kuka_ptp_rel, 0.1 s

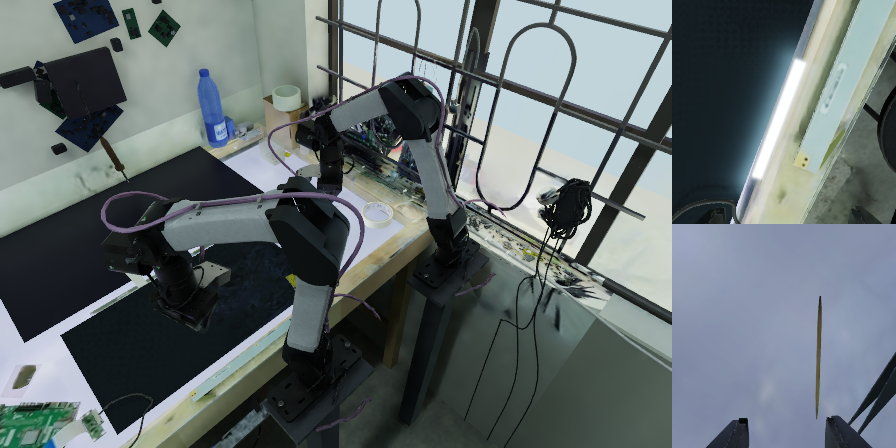R joints 7 116 79 -52 1 -35, 371 -172 51, 3 0 -100, 68 -73 2, 25. L joints 34 81 64 -73 0 104, 189 351 157, -1 0 -100, -94 -34 1, 39. Camera -330 493 856, 52 -51 -69, -70 -72 0

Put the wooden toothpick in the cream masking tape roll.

R: PTP_REL {A1 -0.03, A2 -0.03, A3 0.00, A4 -0.06, A5 0.02, A6 -0.14}
R: GRIP(24.4)
L: GRIP(39.1)
